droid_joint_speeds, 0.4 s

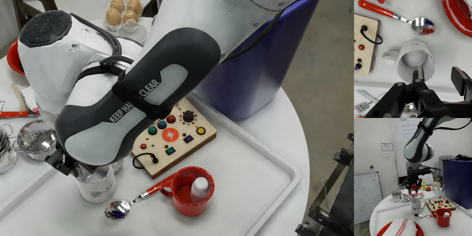R joints 15 41 5 -102 -2 143 24, 620 219 185, 0 3 -100, 7 100 3, 44. Camera 258 466 914, 30 -48 -82, -85 -53 0

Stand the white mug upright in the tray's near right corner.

[0.02, 0.17, -0.01, 0.16, 0.00, 0.00, 0.01, 0.50]
